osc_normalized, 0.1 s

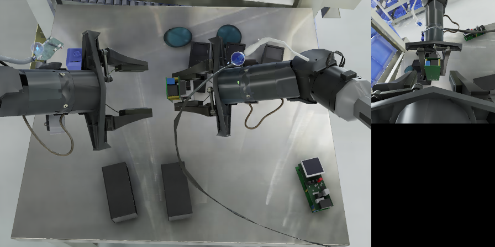R 320 20 126, 12 88 -46, 90 10 42, 35. L 278 82 205, 33 -79 -52, -90 -11 -41, 53. Camera -4 20 712, 41 -1 -91, 1 -100 2

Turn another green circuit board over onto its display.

[0.000, 0.000, 0.000, 0.000, 0.000, 0.000, 1.00, 0.000, 0.000, 0.000, 0.000, 0.000, 0.000, -0.25]
